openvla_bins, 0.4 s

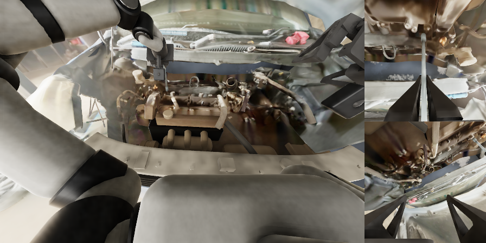R 305 -122 252, -4 -16 99, -88 -47 -11, 89. L -84 -260 501, 0 4 100, -100 -2 0, 10. Base. Camera 158, 1 -68 -73

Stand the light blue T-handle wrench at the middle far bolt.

128 128 128 128 128 128 253 157 143 112 161 131 129 0 128 128 128
